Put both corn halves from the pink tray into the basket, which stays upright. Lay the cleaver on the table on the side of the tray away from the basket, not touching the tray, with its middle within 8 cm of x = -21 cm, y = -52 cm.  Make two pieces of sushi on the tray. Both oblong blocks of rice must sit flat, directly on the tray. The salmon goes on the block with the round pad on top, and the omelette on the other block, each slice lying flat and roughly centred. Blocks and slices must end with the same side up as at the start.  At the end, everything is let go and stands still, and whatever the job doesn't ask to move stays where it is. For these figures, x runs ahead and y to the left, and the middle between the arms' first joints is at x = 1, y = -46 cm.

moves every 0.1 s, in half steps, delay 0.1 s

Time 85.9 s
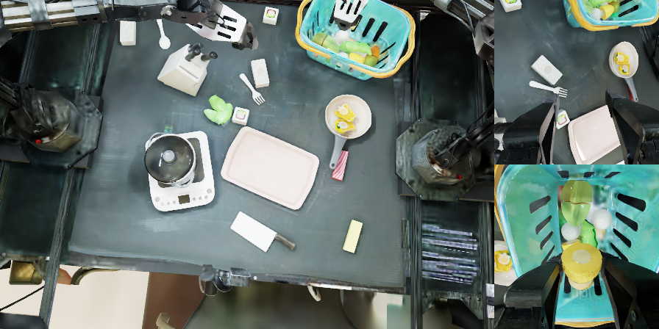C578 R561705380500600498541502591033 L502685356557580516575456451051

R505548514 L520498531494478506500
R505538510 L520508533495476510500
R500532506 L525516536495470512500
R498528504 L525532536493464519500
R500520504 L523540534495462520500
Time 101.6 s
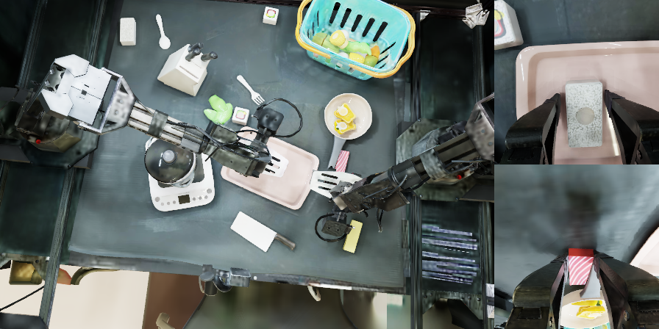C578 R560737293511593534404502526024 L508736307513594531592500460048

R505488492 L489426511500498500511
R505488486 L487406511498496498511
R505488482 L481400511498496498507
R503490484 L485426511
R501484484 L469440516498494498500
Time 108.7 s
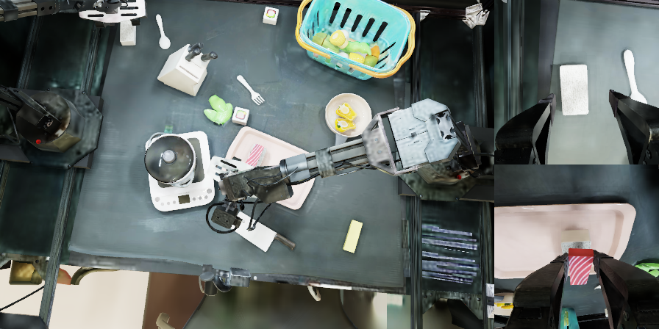C578 R503727295512595530409498541024 L423725392499594535600499504059

R504514504500498496490 L477556488494496504500
R506518504 L483562491494498504500
R508520501502500494490 L489558491494500504500
R510520501500500494490 L489550491
R508516501 L487540491
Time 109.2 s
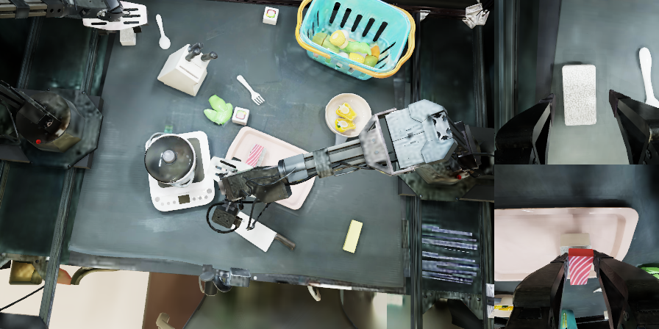C578 R503729295513594530409500540024 L422734392498594535600500505059

R506514502500500496490 L487534489
R508516503 L487530489
R510516503502500494490 L485526489
R508510501502500496520 L485522487494498502460
R508512501500500494520 L487518487494498502460
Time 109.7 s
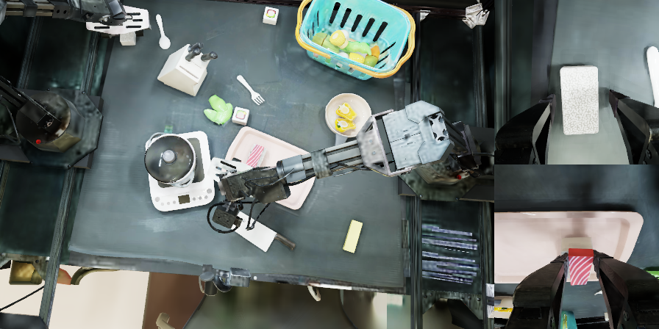C578 R503730296514594530408500540025 L422737392499594535600500505053

R506508500500500496516 L485516487494498502460
R506508500 L483518485494498504465
R508510499 L483516487494498504465
R508510497 L483516487494498504465
R506508500 L483516485494498504490
R508474497 L483496485494498504490
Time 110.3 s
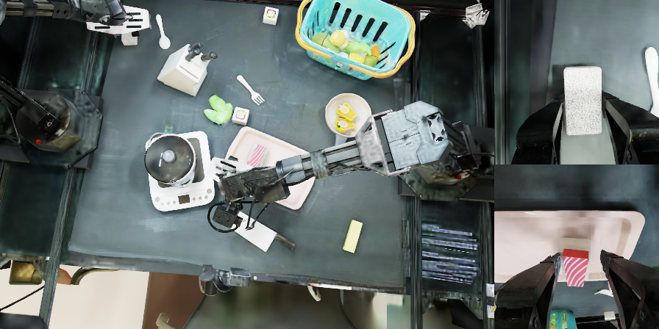C578 R503731296514594531408501540042 L422737392499594535600499505036

R512442495498500498500 L483474487494498504490
R523432484494498500507 L487446489
R532432476490498507507 L492430495
R540448469490498507500 L496430496
R534464469492498505500 L496448498
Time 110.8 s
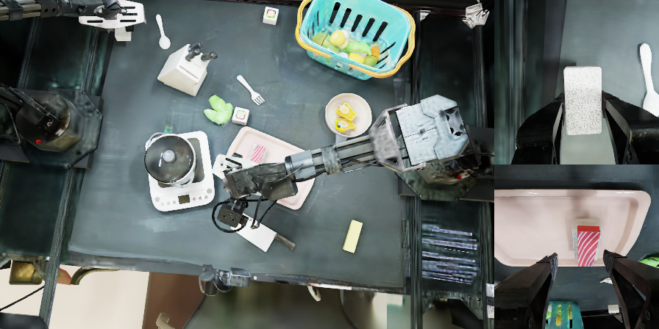C578 R509722294515595528408503540048 L420726390497594533600502505036

R530476472494498502500 L498458500498502498490
R528484476 L500462500498506498490
R525484478496498502500 L498466500498508500490
R521486478 L498470500500506500490
R517486483496500504500 L496476500500506500490
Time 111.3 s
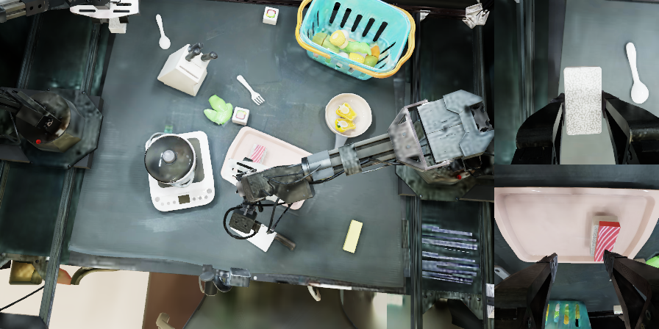C578 R513719291514596526408503539048 L420718390498594533600501501036

R515488483 L500480502
R515488485 L498484502498504500490
R515488485496498502500 L498484502498504498490
R515490485 L498484502500504498490
R511490485 L498488502
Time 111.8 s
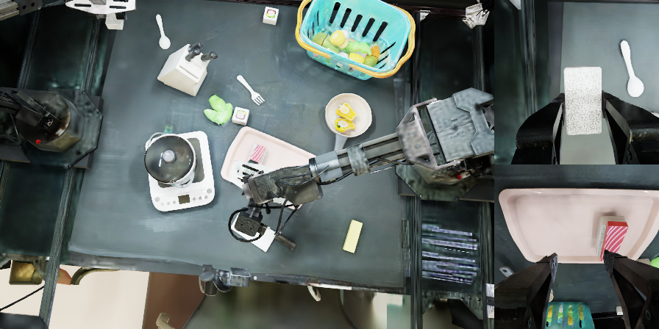C578 R516718289513596524408503539048 L420713390500594533600501496036

R509492487 L500494502
R507492489
R507494491
R505494492
R505492492
R505492492
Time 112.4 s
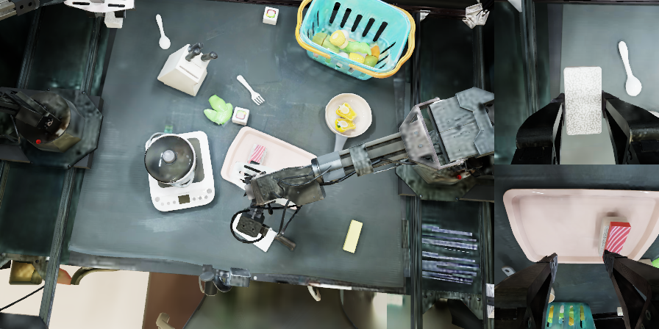C578 R516718289513596524408503539048 L420712390501594533600501496036

R505492492
R505492492
R505492490
R505492490
R505492492
R503494492
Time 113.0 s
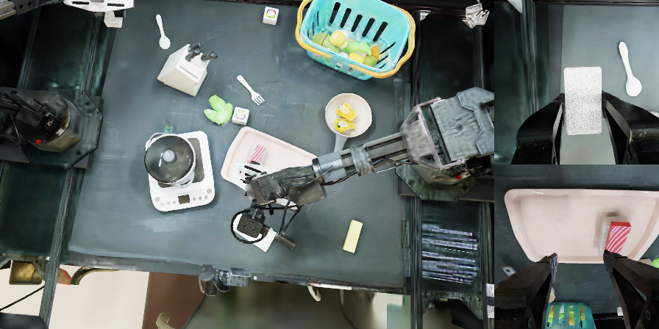C578 R516718289513596524408503539048 L420712390501594533600501496036

R504496494
R504496494
R504496494
R504496494
R504496496
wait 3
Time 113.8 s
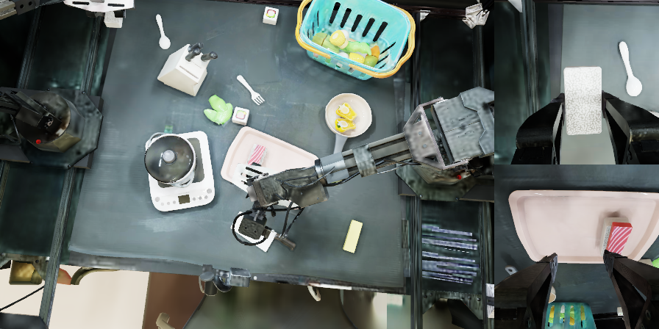C578 R517717288513596523408503538048 L420712390501594533600501496036

hold
R511498491496500502500 L502470496500512500490
R527498482 L508440493500522500490
R534494475494498502500 L509416491500526500490
R527498480 L508440493500516498490
R529498480494498502500 L519446483502516498490
R536500477494500502500 L532442472502520498490
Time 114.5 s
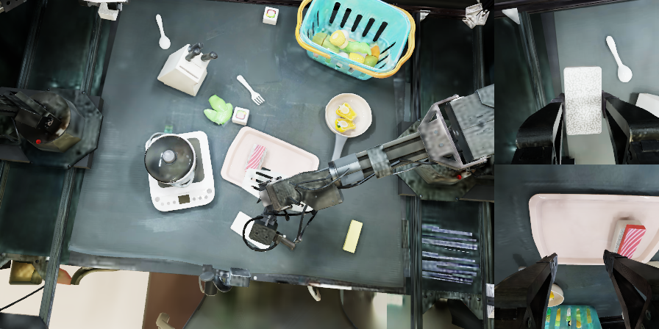C578 R523716284511597520407503538048 L421701389505595531598501481036

R544498473492500503500 L543432463502526498490
R532500478 L534450469502522498490
R542502473494498502500 L540460465502522498490
R556502466492498503500 L547464457500524500490
R559504462490498503500 L553466452500524500490
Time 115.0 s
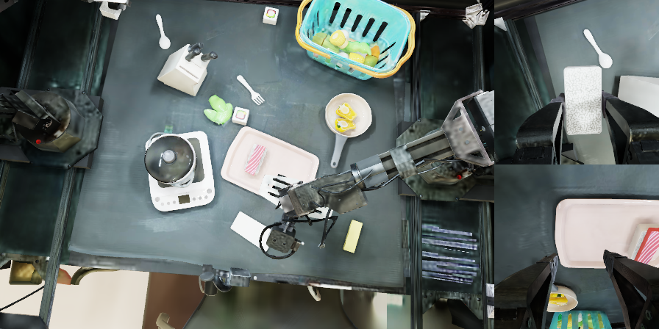C578 R532715278508599515407502537048 L430691381510595530594501465036

R563504457490498503500 L553472452502524498490
R567506459490498503500 L553478454502524498490
R571506455490498503500 L553480454502524498490
R548508468494498500500 L536486467502514498490
R546510471494498500500 L534492469500514500490
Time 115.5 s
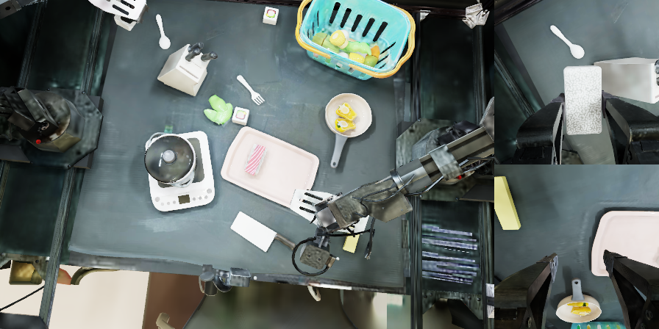C578 R546714269504600508406501535048 L440687372516595528586501449036

R556512468492498501500 L540492465500516500490
R563512459490498503500 L545494459500518500490
R567520455490498503500 L553496452500522500490
R567526459492498503500 L558498448500524500490
R565530459492498501500 L560498446500524500490
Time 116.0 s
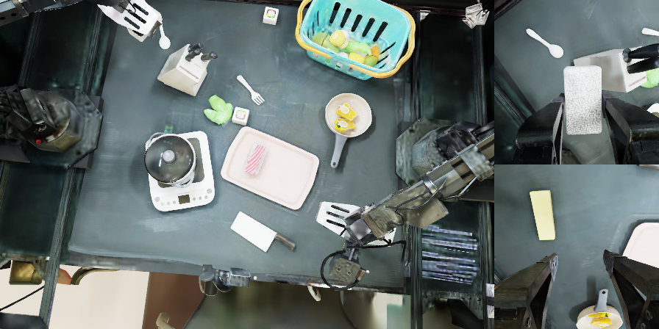C578 R559716261501600501406500535048 L450685363520595526578500437036

R550532470 L562498443502526500490
R535534481 L564500443502526500490
R523536488 L566498439502528498490
R516530493 L551500454500520498490
R510528495 L551498454500520498490
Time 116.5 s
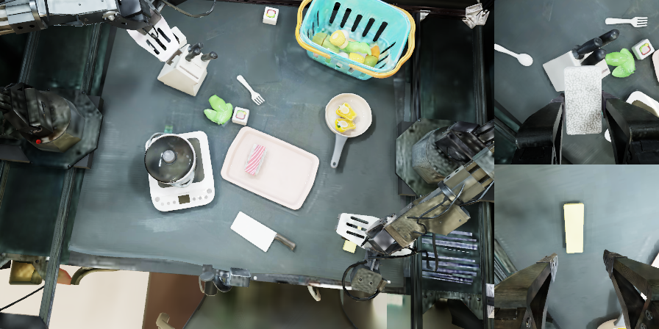C578 R566720255499600497406500534048 L462685352525594522564501423036

R506530500504500496500 L557498450500522500490
R504530502504500496500 L566498439500528498490
R506528504506500496500 L553498450500524498490
R506524504506500496500 L551498452500522498490
R504522504504500496500 L556496448500524498490
